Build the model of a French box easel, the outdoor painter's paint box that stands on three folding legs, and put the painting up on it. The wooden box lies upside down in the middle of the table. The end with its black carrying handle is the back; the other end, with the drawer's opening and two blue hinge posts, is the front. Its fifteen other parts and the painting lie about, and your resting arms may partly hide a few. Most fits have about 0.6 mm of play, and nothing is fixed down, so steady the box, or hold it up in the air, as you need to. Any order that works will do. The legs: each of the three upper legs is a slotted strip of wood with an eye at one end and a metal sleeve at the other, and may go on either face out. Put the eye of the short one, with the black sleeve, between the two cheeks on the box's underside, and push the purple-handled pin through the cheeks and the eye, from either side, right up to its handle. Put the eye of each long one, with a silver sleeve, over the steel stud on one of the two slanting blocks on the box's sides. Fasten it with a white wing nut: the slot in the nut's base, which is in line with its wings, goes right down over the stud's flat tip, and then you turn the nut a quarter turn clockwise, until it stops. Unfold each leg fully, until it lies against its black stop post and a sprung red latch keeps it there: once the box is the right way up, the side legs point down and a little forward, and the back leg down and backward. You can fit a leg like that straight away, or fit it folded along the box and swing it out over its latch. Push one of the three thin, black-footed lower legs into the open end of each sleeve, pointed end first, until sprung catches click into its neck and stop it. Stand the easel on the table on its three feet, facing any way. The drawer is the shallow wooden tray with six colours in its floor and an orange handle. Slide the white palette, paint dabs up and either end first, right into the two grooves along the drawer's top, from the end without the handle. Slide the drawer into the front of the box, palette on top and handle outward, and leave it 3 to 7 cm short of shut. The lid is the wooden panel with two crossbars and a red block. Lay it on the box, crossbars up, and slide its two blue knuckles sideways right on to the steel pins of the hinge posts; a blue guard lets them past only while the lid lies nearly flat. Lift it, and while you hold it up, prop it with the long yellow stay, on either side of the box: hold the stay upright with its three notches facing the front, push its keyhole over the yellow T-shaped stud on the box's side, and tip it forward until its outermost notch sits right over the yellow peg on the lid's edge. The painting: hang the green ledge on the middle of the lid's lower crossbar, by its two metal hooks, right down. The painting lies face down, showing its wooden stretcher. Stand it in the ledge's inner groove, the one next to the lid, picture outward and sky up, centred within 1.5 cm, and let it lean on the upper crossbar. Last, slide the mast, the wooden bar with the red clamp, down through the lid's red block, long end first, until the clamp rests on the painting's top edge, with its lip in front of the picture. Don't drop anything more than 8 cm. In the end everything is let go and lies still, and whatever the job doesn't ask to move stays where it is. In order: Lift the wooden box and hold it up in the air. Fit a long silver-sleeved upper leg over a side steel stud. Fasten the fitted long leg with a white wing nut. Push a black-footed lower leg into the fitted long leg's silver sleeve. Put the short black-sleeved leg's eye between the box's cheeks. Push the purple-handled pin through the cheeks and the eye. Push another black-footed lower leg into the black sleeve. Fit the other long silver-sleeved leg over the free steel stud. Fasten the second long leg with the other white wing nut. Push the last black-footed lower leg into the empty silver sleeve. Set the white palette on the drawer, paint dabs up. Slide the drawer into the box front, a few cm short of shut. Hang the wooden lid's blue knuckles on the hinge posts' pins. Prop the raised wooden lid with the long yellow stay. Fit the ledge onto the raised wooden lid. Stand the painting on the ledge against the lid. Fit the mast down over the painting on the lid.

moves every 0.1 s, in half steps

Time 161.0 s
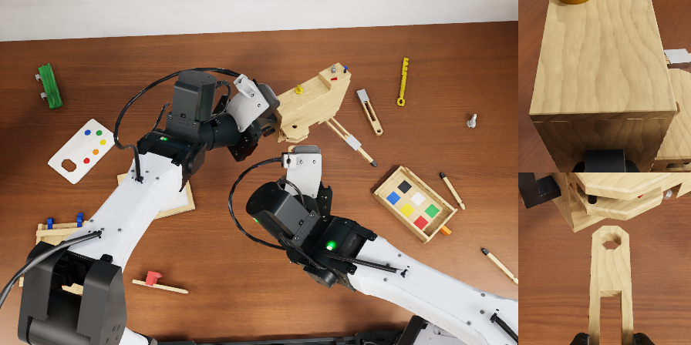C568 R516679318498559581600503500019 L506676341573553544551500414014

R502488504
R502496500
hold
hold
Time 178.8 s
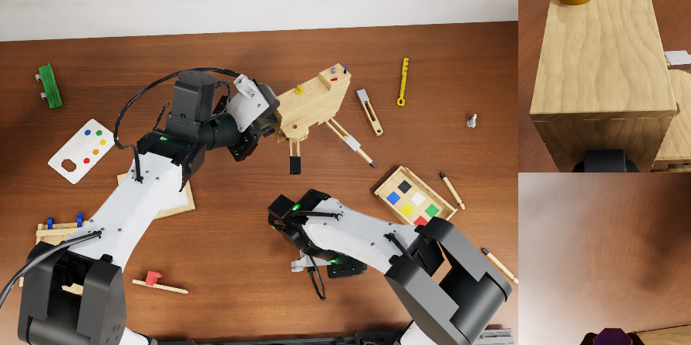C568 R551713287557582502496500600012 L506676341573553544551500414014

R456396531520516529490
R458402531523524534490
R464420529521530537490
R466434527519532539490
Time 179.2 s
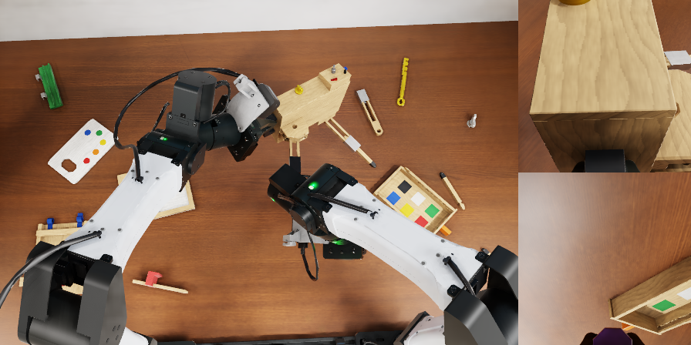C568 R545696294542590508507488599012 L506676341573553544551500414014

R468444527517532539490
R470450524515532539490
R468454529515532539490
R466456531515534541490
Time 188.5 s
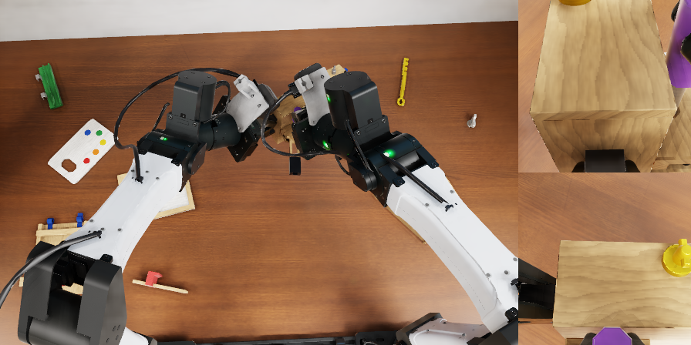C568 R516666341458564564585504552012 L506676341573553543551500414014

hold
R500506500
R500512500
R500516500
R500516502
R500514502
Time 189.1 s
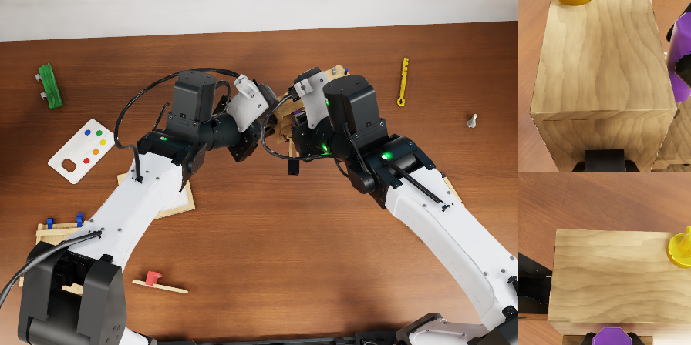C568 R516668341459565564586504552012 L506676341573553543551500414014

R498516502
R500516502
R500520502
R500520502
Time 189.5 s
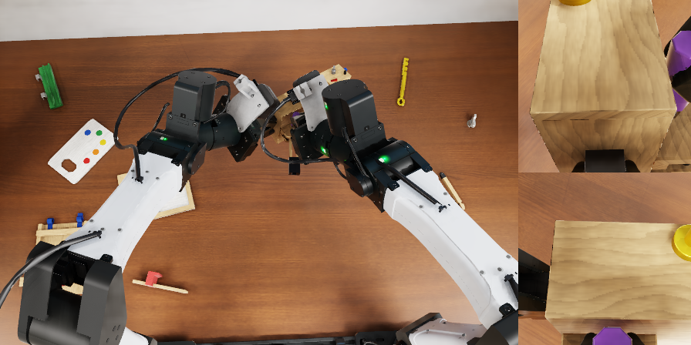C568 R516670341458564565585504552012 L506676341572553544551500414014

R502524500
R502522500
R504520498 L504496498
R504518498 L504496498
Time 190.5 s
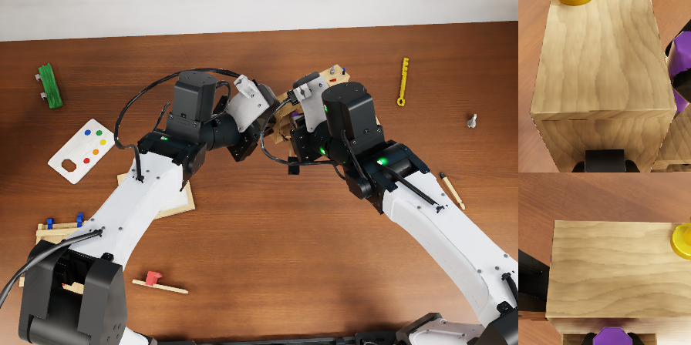C568 R516671341458563565586504551012 L505677341572554544552501415014

R502514498 L502492498
R502514498 L502492498
R502514498 L502492498
R502512498 L504492498
R502512498 L504492498
R502510500 L502492498
R500510500 L502492500
R500510500 L502492498
R500510500 L502492498
R502510500 L502492498
R500510500 L502492498
R500510500 L502492498
R500510500 L502494498
R500510500 L502494498
R502506502498500502490 L502494498
R506502504498500506490 L502494498
R502510500498498506490 L502494498
R500516498 L502494498
R500510498 L502494500
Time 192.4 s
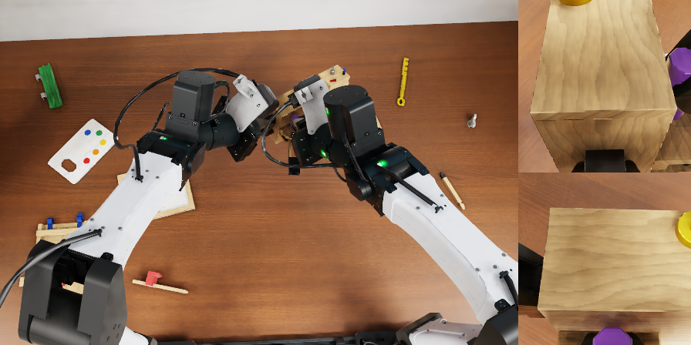C568 R516673341456562565585506552012 L505677341572553544552500414014

R498510498 L500498500
R498514498
R498514498
R500514496 L502496498
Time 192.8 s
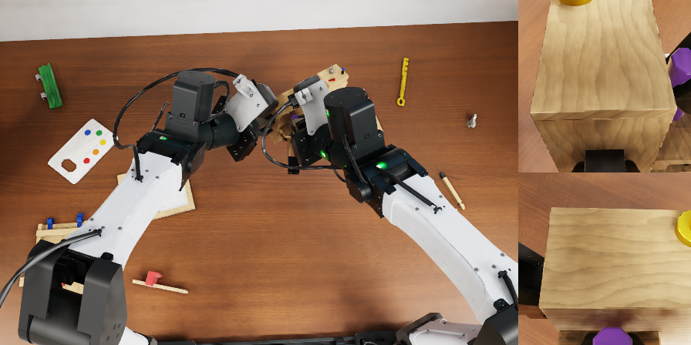C568 R515673341455561566585506552012 L505677342572554544552501415014

R500512496 L502496498
R500510496 L502496498
R500510498 L502496498
R500510498 L502496498
R500510498 L502496498
R500510498 L502496498
R500510496 L502496498
R500510498 L502496498
R500510498 L502496498
R500510498 L502496498
R500510498 L502496498
R500504500498500500490 L502496498
R500500500500500498490 L502496498
R500500500500500498519 L502496498
R500500502500500500519 L502496498
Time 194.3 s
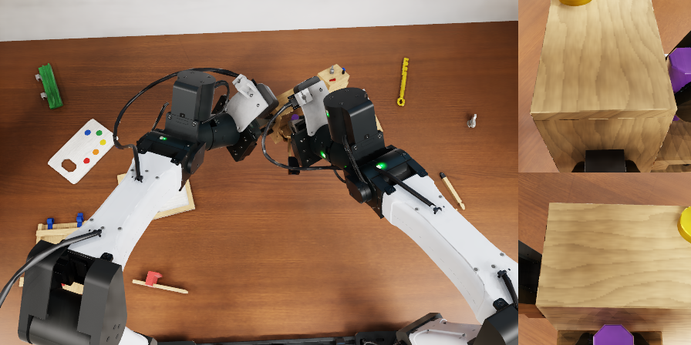C568 R516674341456562565585505552022 L505676341573553544552500414014

R502498504502500500515
R496490504 L498504504
R496492502 L498504504
R496492502 L498504504
R514466477 L498504504
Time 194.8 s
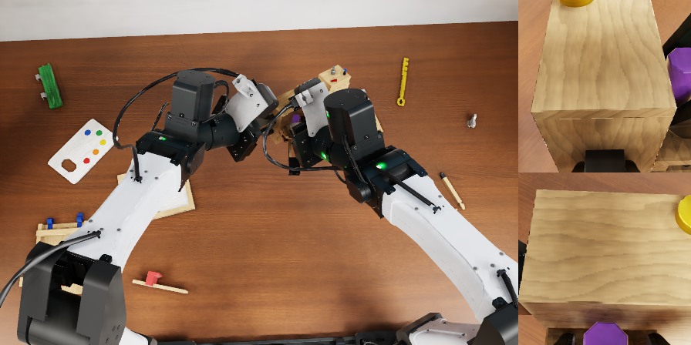C568 R517675341457562565585505552030 L506676341573553543551500414014

R530442450 L498504504
R527440454 L496504506
R512448477506498506500 L485510515500492506490
R502464496506498506500 L481522519499488508490
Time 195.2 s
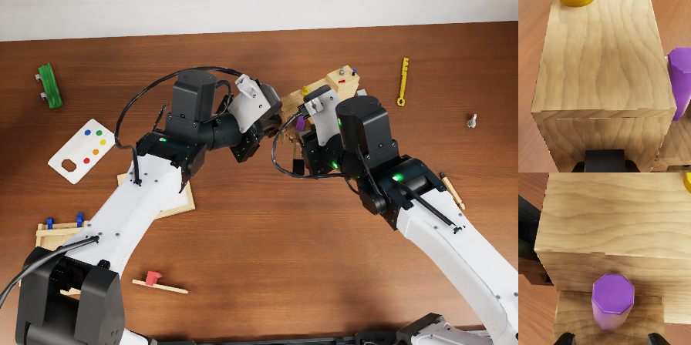C568 R520671335458564564585504552030 L508673339577550541547499412014

R500470498504500506500 L483528517497490510490
R500468500505500508500 L485528515497490508490
R500466500507500508500 L489526513497492508490
R496464502509500507500 L491526509496494506490
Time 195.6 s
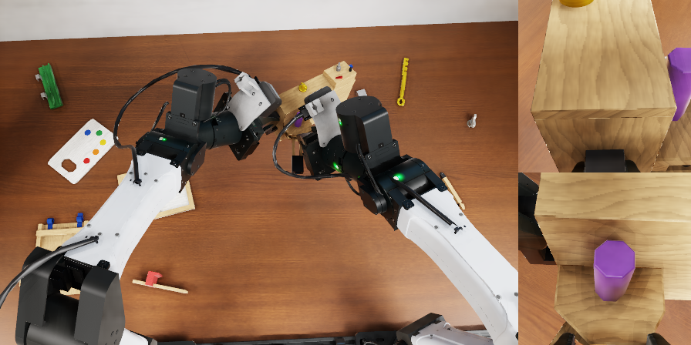C568 R521672334458565563585504552030 L507672341574550544550502414014

R496464502509500507500 L492528505494496504490
R496466504509500507500 L494526500494498504490
R496474504506500506500 L496526498494500502490
R496480506504500504500 L498524498494500502490
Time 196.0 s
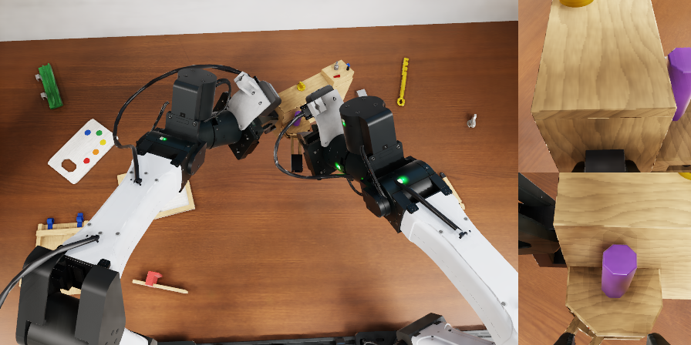C568 R520670334457563564585505553030 L506673341573551545551502414014

R498486506 L498522496
R498486506 L498514496
R498486506 L500510494
R498490504 L500508494
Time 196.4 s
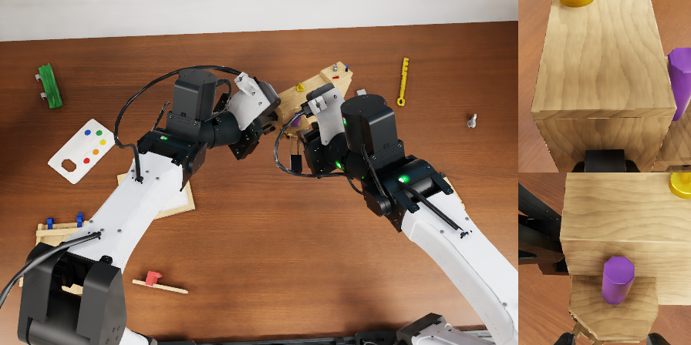C568 R520668335456562565585505553030 L506675342573552545552502414014

R498496502 L500508494
L500508496
L500508496
L500508496
L500506496
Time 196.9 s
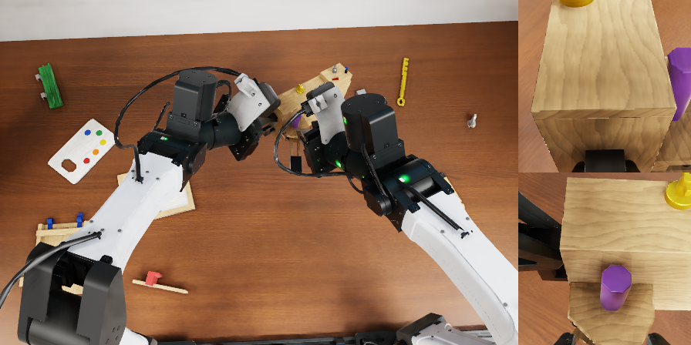C568 R520668335456562565585505553030 L506675341572553544552501414014

L500504498
hold
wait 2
R530498494498508498500 L498498502504502494490
R559494489496514494500 L496496504507500487490
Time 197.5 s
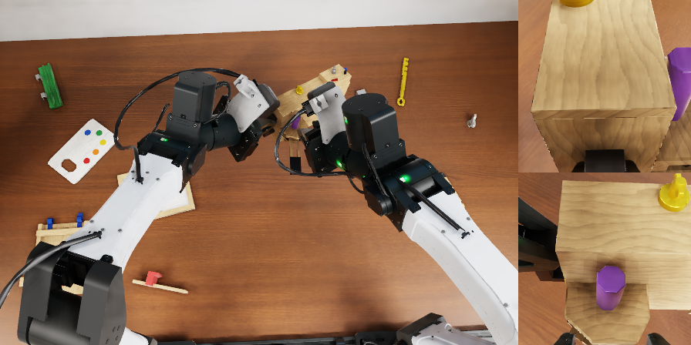C568 R522668334457563565586505551030 L506676342573552545552502415014

R571492487494516494500 L496494504507500483490
R577498484493518492500 L500492498503502488490
R581510482493518492500 L506490494499504490490
R577516482493518490500 L508486495502504494490
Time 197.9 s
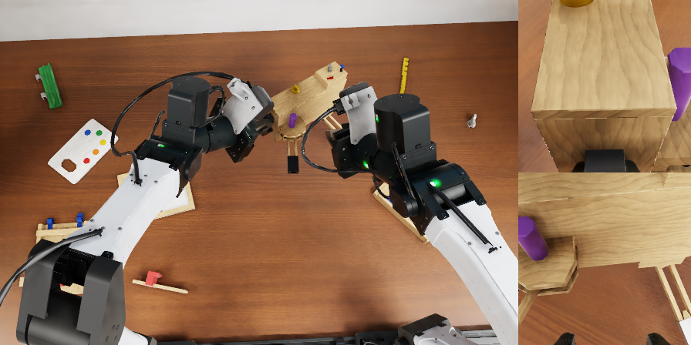C568 R534665333465565567591505542030 L505677342575548546552501415014

R578530474489518491500 L506486498502502494490
R582548466485518487500 L504486498
R579556464483518487500 L506486498
R577556460483518487500 L504488498
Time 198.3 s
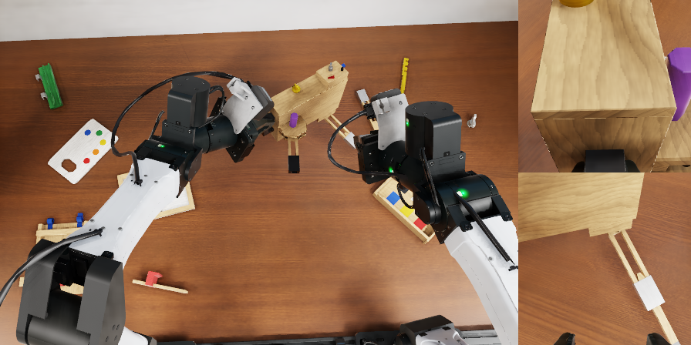C568 R546667330474569568595505531030 L505676342575547546552500415014

R579556458483520487500 L502490498
R575556458483520487500 L502492498
R575558454481520487500 L502492498
R576560448479520488500 L500494500
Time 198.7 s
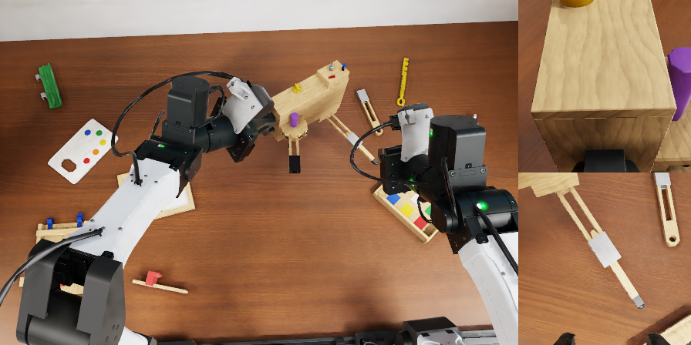C568 R558671325484573566598504520030 L505676342576546546552499414014

R572560448481520487500 L500494500
R568558445481520489500 L500494500
R568562439479520490500 L500494498
R564562439477518490500 L500494498
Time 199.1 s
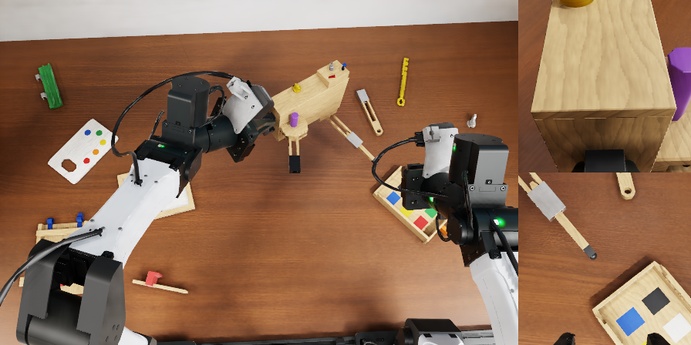C568 R569676317493578562600503507030 L505676342576546546552499414014

R553548454478526498500 L500494500
R544534467476534504500 L500494500
R540532475477542508500 L500494500
R543526485479548510500 L500492500
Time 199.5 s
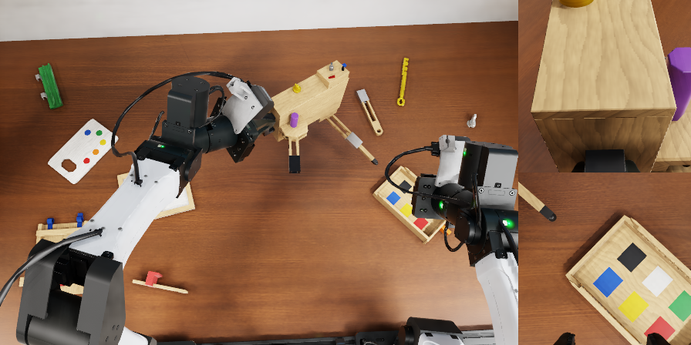C568 R575681313500584554599505491030 L505676342576546546552499414014

R545520491483552511500 L500494500
R545520491483554511500
R543522489483556509500
R543524487483556509500
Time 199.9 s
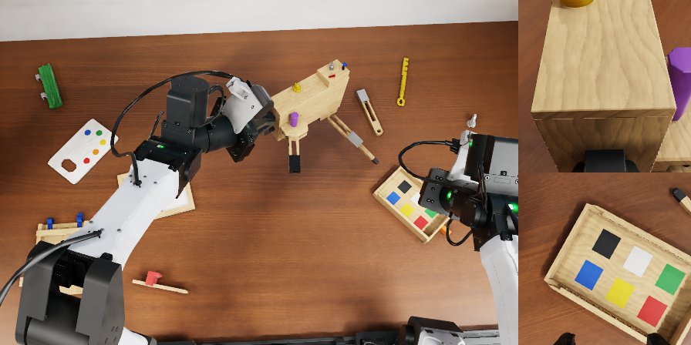C568 R581683312507588547593510466030 L505675342576546546552500414014

R545524485483558507500
R545524485483558507500
R545524485484558505500
R545524483484558505500
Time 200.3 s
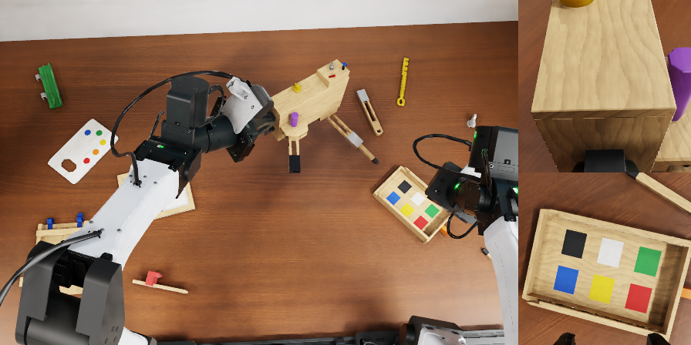C568 R587686311513592537580512441030 L505675342576546546552500414014

R545524481486558503500
R545524481486558503500
R545524479486558501500
R544524477486558501500
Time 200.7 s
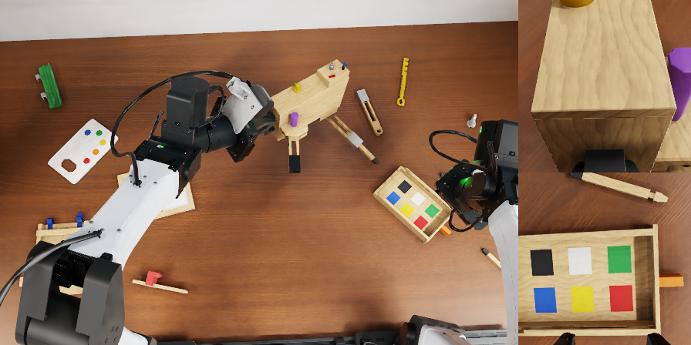C568 R592688309519594527560511421030 L505675342576546546552500414014

R544524477486558499500
R544524475486558497500
R544524475486558497500
R544524473486558495500
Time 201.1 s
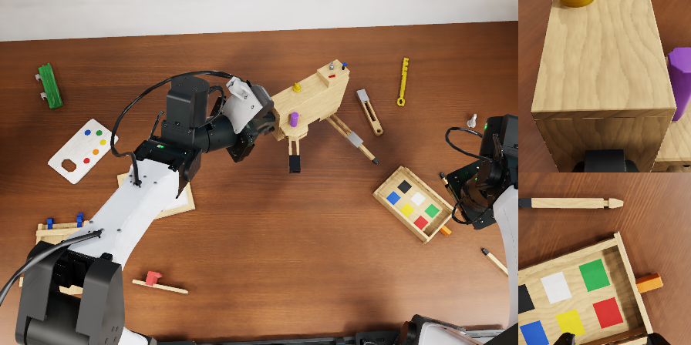C568 R598691308523596517536508407030 L505675342576546546552500414014

R544522471485558493500
R544522471485558493500
R544522469487558491500
R544522469487558491500
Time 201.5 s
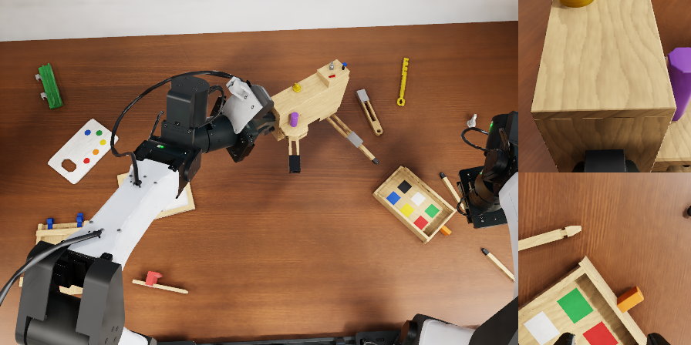C568 R603694305526596505508503400030 L505675342576546546552500414014

R541522465487556489500
R541522465485556487500
R541522461485556487500
R541522463485556485500
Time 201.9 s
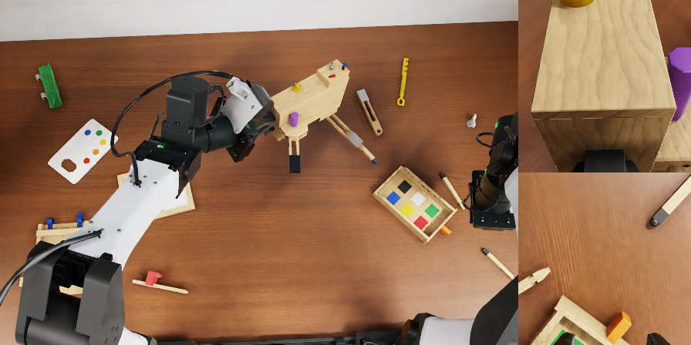C568 R608697301529596493481499402030 L505675342576546546552500414014

R541520461487556483500
R541520461487556481500
R541520459487556481500
R541520459485556481500
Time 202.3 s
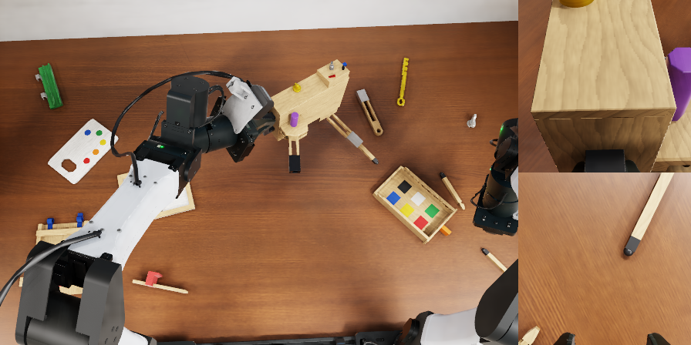C568 R613700297530594482454497411030 L505675342576546546552500414014

R539520459484552479500
R535520459486548479500
R529514464487538481500
R523512466487530483500
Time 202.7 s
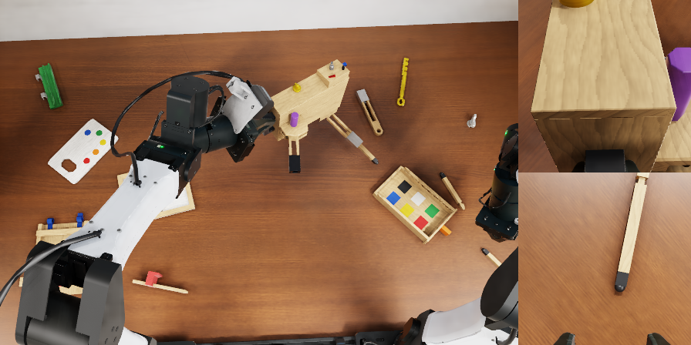C568 R617703294531591472435499424030 L505675342576546546552500414014

R522512468487524485500
R520512468487522487500
R520514468487520489500
R518514469487518489500
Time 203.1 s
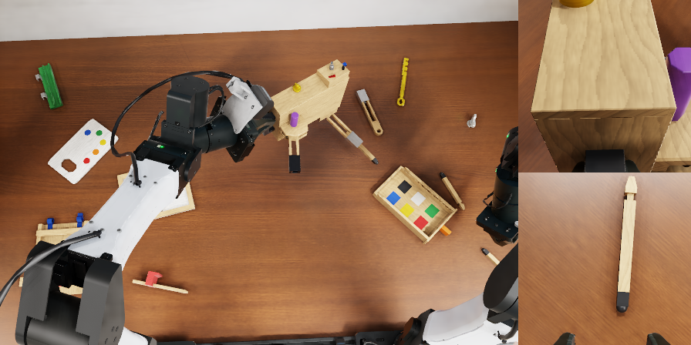C568 R619704292531589467426501433030 L505675342576546546552500414014

R518512471485516489500
R514510475487510491500
R510508477487506493500
R508504479488502495500
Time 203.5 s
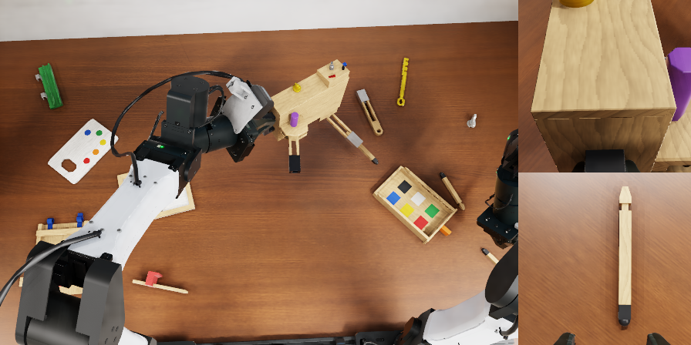C568 R620705291531588465423502437030 L505675342576546546552500414014

R506504479488500497500
R506504479488500497500
R507504481488500497500
R505504484490500497500
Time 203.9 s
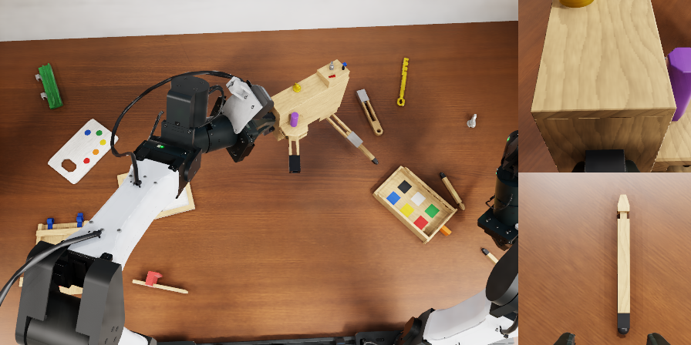C568 R621706290532587463422501437030 L505675342576546546552500414014

R503502488492500499500
R501502490
R500502494
R498502496
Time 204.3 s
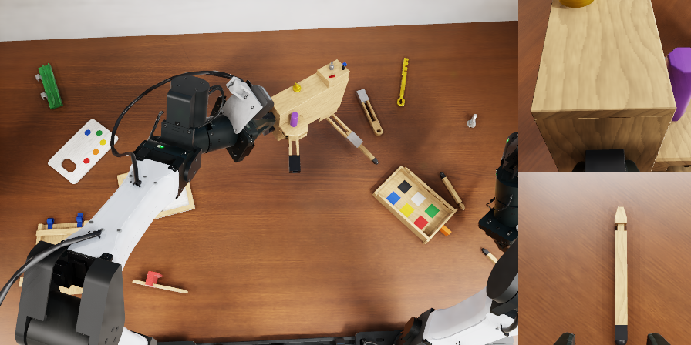C568 R622706289533586461422500437030 L505675342576546546552500414014

R498502498
R498502498
R498502498
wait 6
R501528488
R506548479500498502500
R504546480
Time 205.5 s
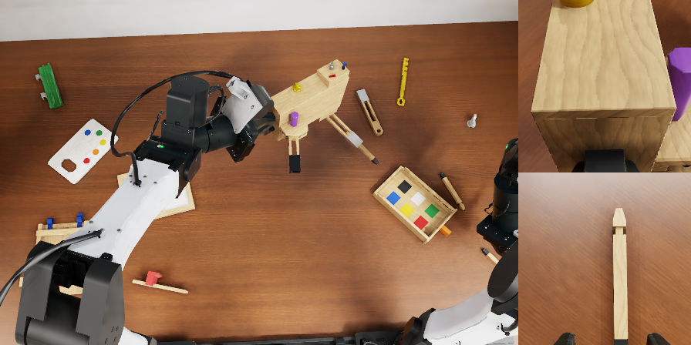C568 R622710287532586461422501438030 L505675342576546546552500414014

R504540480496496502500
R505536486
R505536486
R505530486498494502500
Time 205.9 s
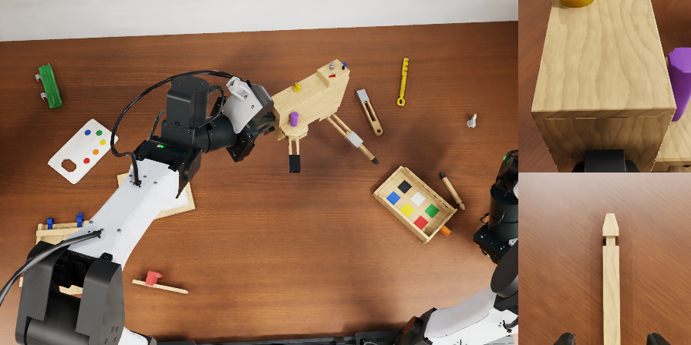C568 R623716284531586460422500438030 L505675342576546546552500414014

R505524490
R503518492
R504518496
R504514496
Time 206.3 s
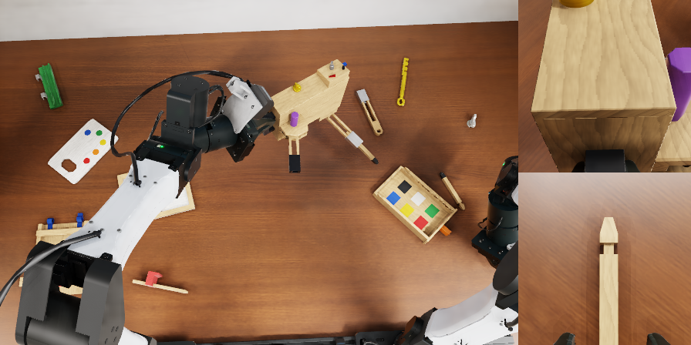C568 R623720283531586461422499437030 L505675342576546546552500414014

R504516496
R504516496
R504514496
R504508498
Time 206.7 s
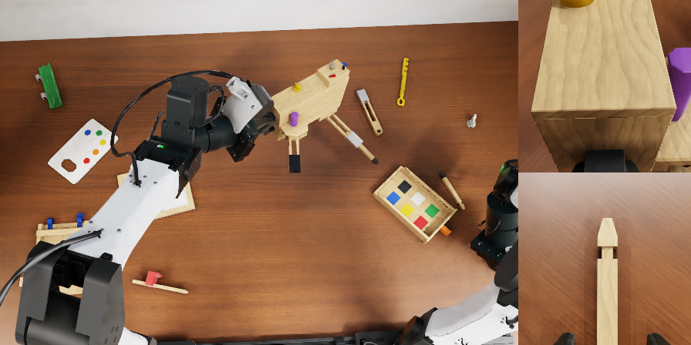C568 R623722282531586460422499437030 L505675342576546546552500414014

R504504500
R504502500
hold
hold
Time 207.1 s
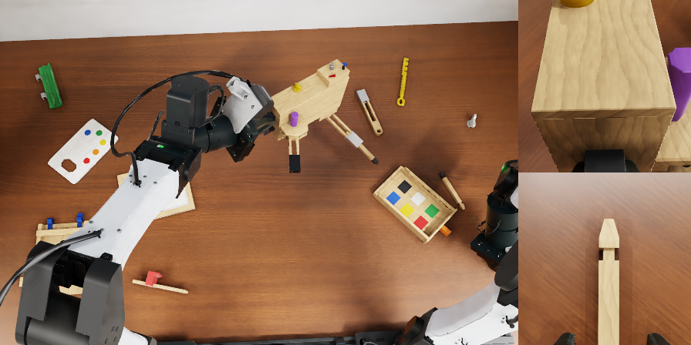C568 R624722282531586461423499437030 L505675342576546546552500414014

hold
hold
hold
hold
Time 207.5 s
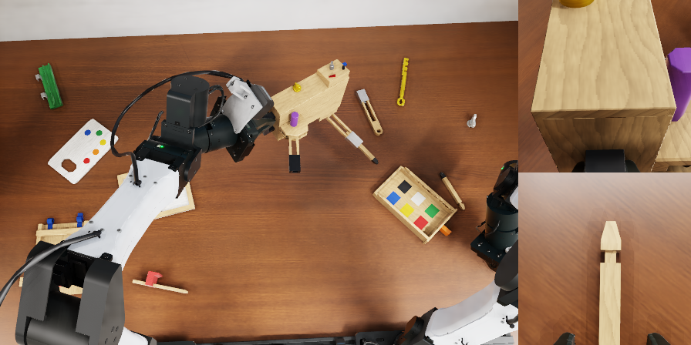C568 R624722282532586461423499436030 L505675342576546546552500414014

R500500502500500500470
R500500502500502500470
R500500502500502500490
R500500502500502500495
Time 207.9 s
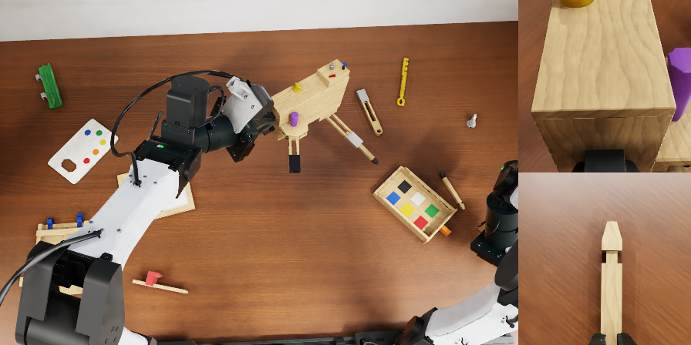C568 R624722282532586460423499436007 L505675342576546546552500414014

R500500502500500500495
R500500502500500500495
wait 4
R500476502
R500452502
R488430531504486498495
R481414564512470495495
